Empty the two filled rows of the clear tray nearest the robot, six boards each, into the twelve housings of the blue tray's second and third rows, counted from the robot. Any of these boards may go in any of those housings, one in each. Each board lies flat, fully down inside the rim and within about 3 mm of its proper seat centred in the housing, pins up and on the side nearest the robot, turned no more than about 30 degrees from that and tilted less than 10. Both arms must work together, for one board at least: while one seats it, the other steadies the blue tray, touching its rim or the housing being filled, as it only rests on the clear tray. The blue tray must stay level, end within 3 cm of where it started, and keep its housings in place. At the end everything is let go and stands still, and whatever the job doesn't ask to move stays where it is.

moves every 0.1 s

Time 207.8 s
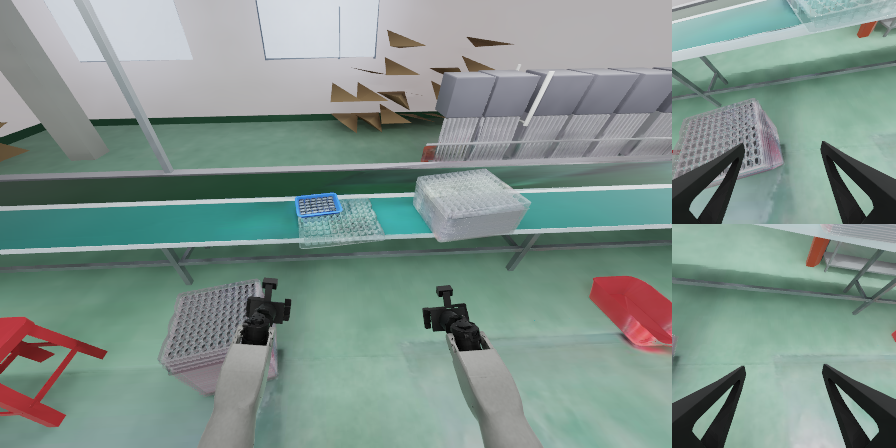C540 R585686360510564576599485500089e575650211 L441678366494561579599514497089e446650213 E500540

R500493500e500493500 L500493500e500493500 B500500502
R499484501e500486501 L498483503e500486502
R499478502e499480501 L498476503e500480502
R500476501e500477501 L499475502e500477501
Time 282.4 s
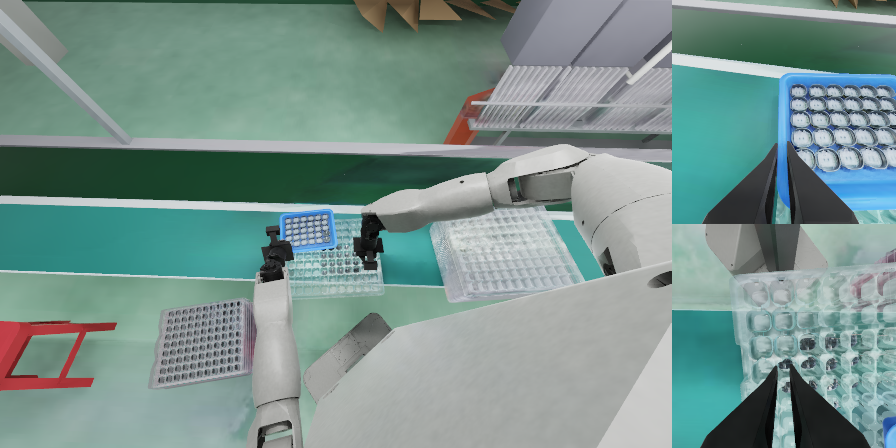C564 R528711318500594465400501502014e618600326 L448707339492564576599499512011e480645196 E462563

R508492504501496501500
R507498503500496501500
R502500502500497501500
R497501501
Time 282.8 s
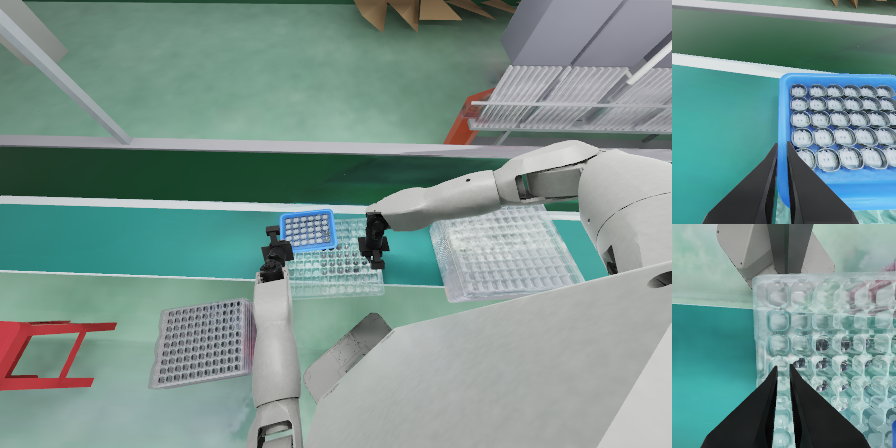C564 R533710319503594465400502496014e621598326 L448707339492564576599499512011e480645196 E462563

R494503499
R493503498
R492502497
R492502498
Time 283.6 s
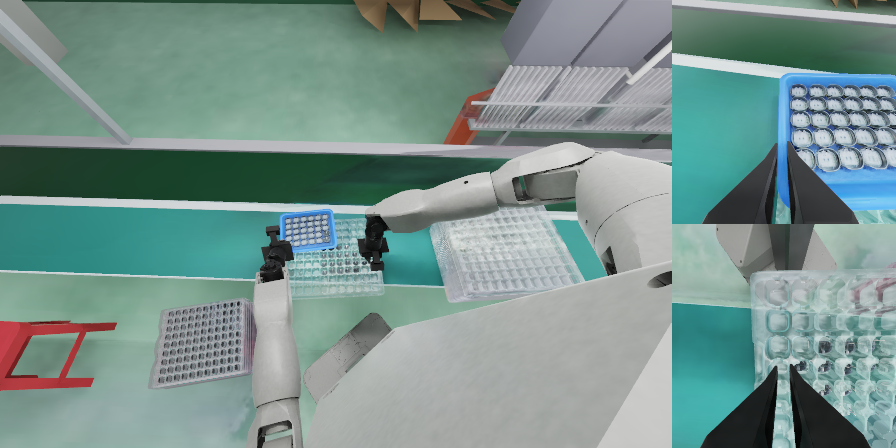C564 R533712318503594466400502496014e620599326 L448707339492564576599499512011e480645196 E462563

R494498501
R497498501
R499498501
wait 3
R498497502
R497495504
R497496506
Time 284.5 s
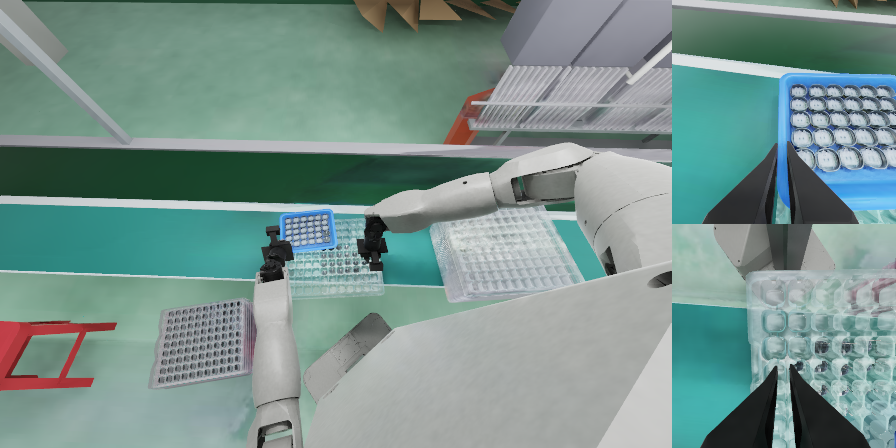C564 R532712318502594466400501496014e619599326 L448707339492564576599499512011e480645196 E462563

R496498507
R498501504
R500504499
R501505497
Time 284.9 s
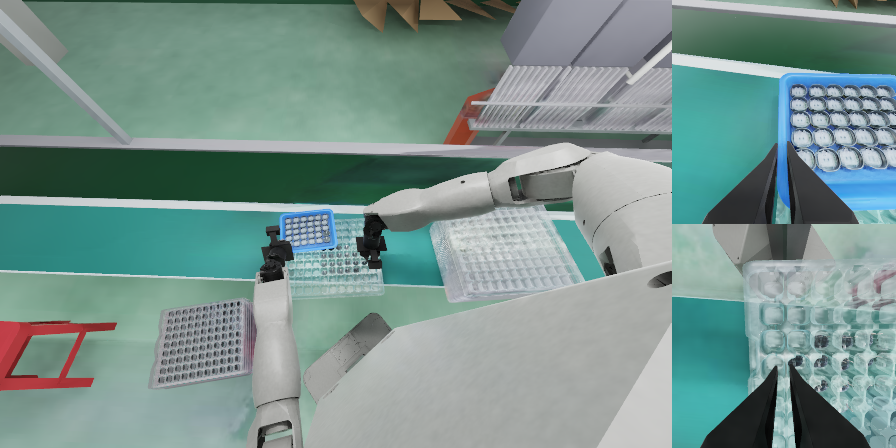C564 R531713320502594466400501496014e618600326 L448707339492564576599499512011e480645196 E462563

R501503497
R500502499
R500504498
R500504498
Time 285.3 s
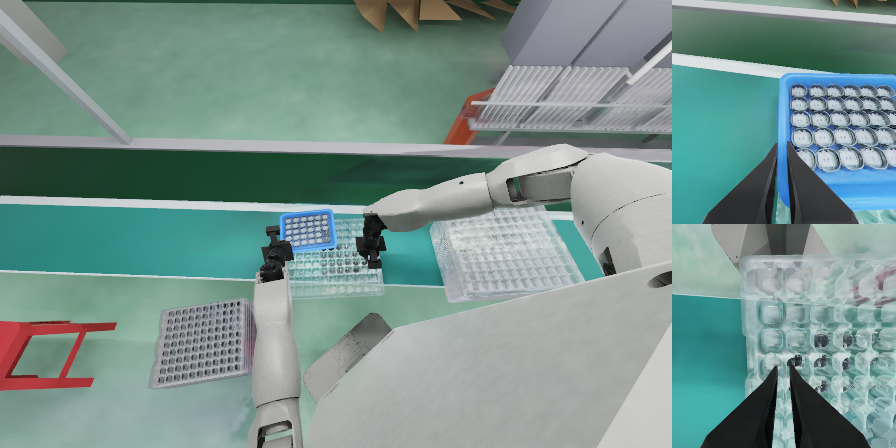C564 R531714320502594466400501496014e618600326 L448707339492565576599499512011e480645196 E462563

R500503499
R500502499
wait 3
R501499500
R501497501
R503498500
R505499499
R504500497
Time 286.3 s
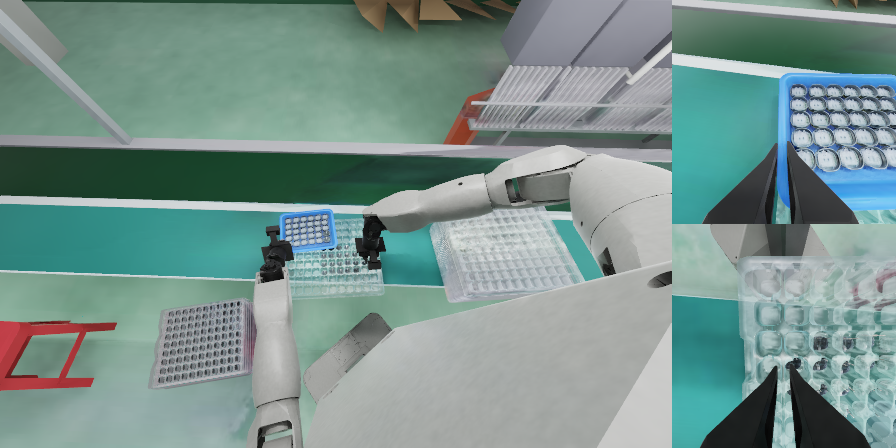C564 R531715320501594466400500495014e618601326 L448707339492564576599499512011e480645196 E462563

R505500497
R505500497
R503499497
R501498497
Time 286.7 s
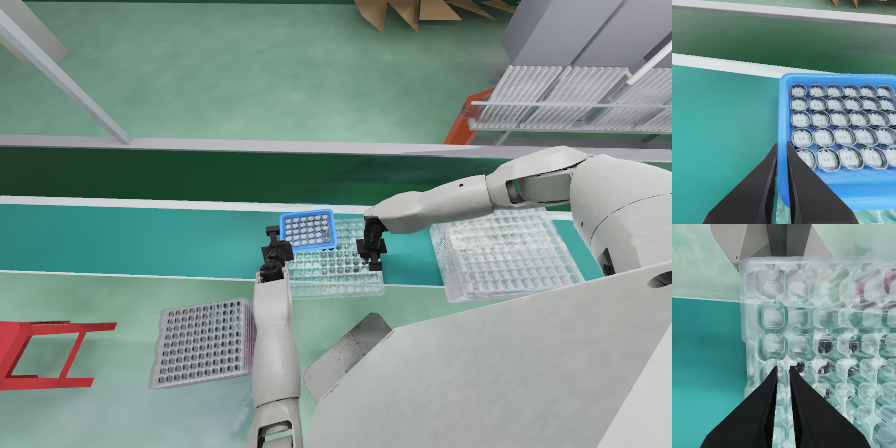C564 R532716319502594466400500496014e618601325 L448707339492564576599499512011e480645196 E462563

R500498497
R499498497
R500498498
R501498499
R501497499
R501497499
R500498499
R500498499
R501498499
R501498500
hold
R499498499
R500498499
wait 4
R500498501
R500498502
R498498503
R496498504
R495497503
R495497502
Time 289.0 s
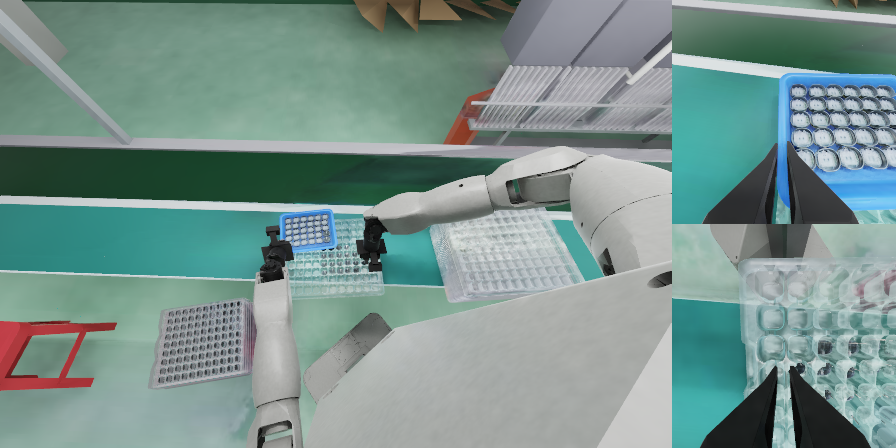C564 R532716319502594466400500496014e618601325 L448707339492564576599499512011e480645196 E462563

R496498501
R495498501
R495498501
R496498501
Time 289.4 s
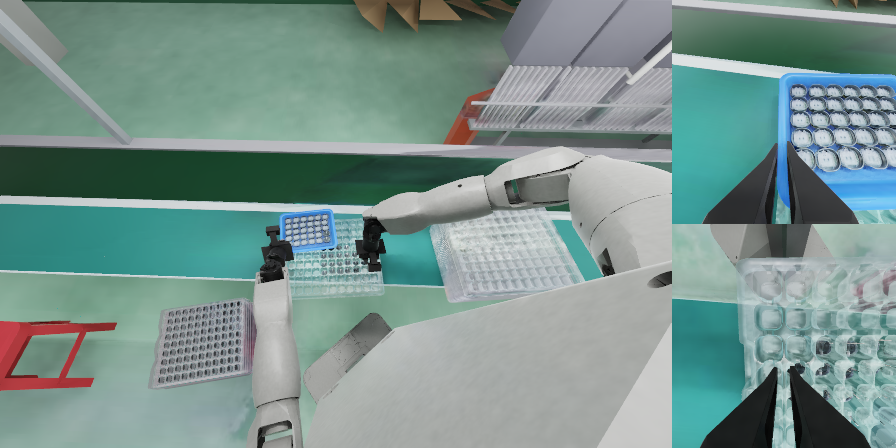C564 R531716319502594466400501495014e617601325 L448707339492564576599499512011e480645196 E462563

R497497501
R498497501
R498498501
R499498501
R499498501
R499498501
R500498501
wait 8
R498498500
R496498501
R497498501
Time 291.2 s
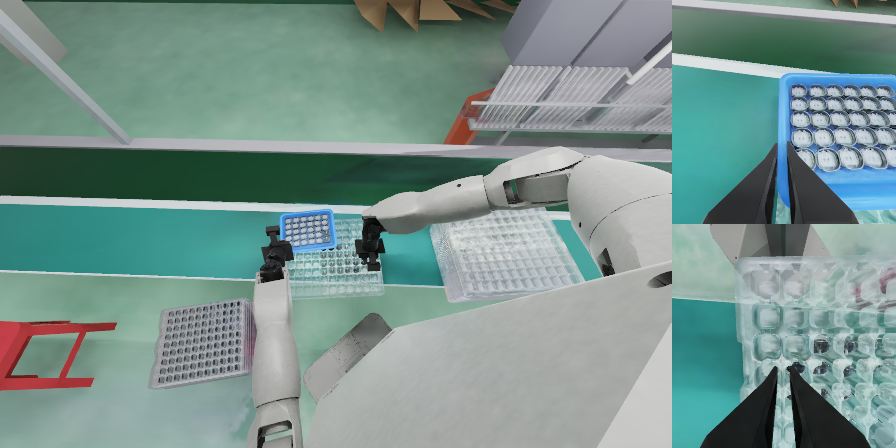C564 R530716319502594466400501496014e617601325 L448707339492564576599499512011e480645196 E462563

R497498500
R498499500
hold
hold
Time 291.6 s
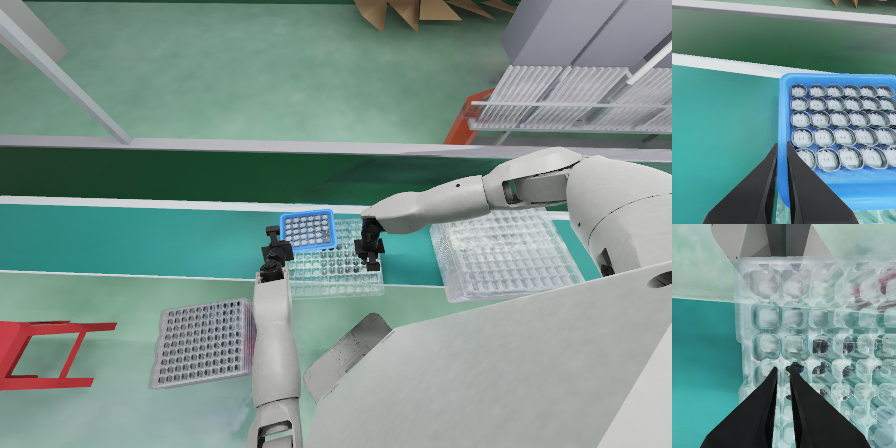C564 R530716319503594466400501495014e616602325 L448707339492564576599499512011e480645196 E462563

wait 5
R500498500
R500498500
R500498500
R500498500
R501497501
R503496502
R504494503500501501500
R503489504
R505486505
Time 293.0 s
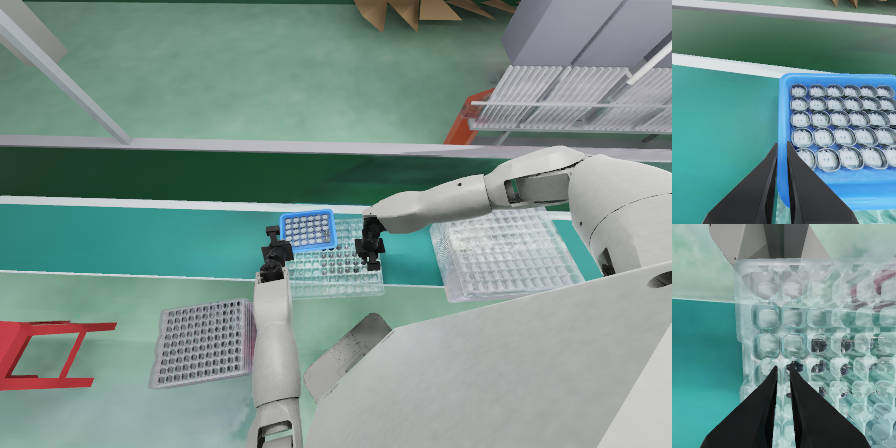C564 R530715319501594465400500496014e617601326 L448707339492564576599499512011e480645196 E462563

R502484505501502499500
R499483504501504499500
R494487501500506500500
R492491499499506500500
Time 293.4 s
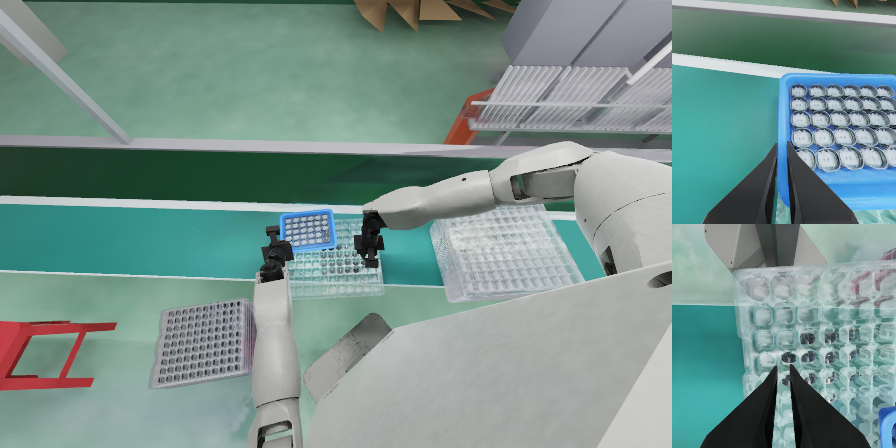C564 R528710320499594466400500501014e619599326 L448707339492564576599499512011e480645196 E462563

R495495498500504499500
R498500497500505499500
R499504496499506499500
R499503497499504500500
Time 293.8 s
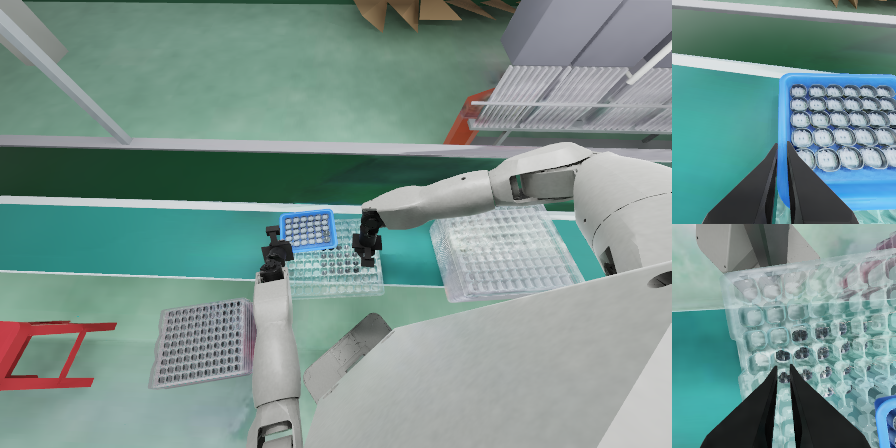C564 R526709321497594466400500509014e618599326 L448707339492564576599499512011e480645196 E462563

R502504496
R504504496
R504505496
R502504496
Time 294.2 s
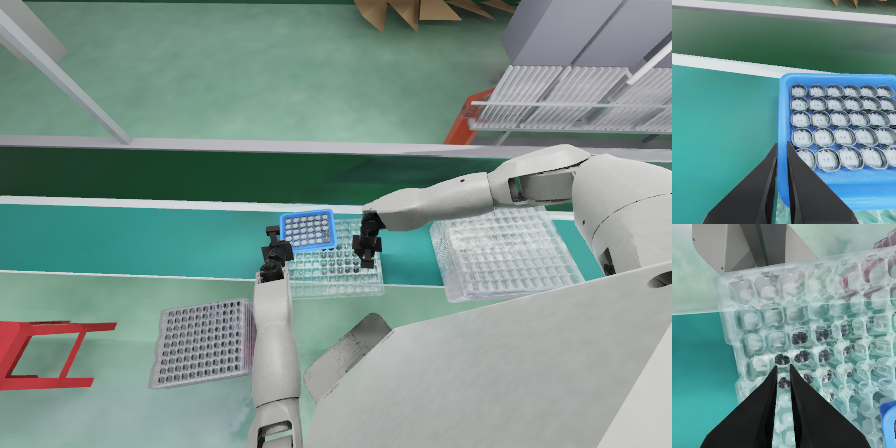C564 R526711320496594465401499511014e618600326 L448707339492564576599499512011e480645196 E462563

R502502497
R502500498
R502500499
R503499499
R503499499
R502499499
R502499500
R501498500
R501498500
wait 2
R502501499
R503502499
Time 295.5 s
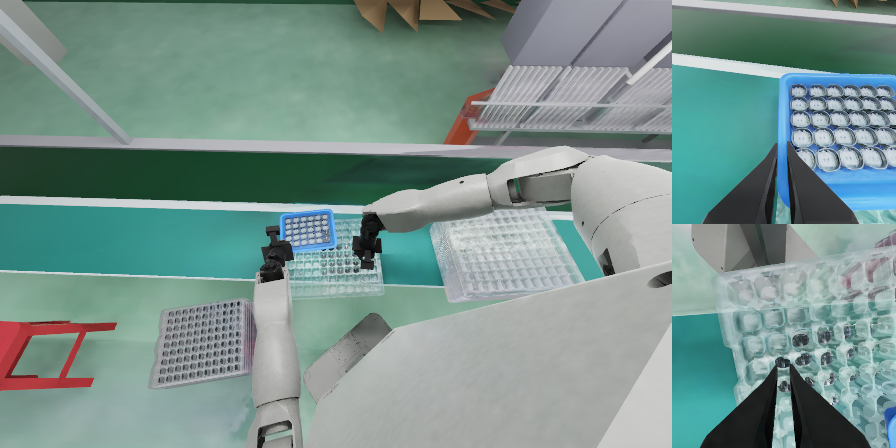C564 R526713319496594466401499510014e618601325 L448707339492564576599499512011e480645196 E462563

R503504499
R502505499
R501505498
R499504497
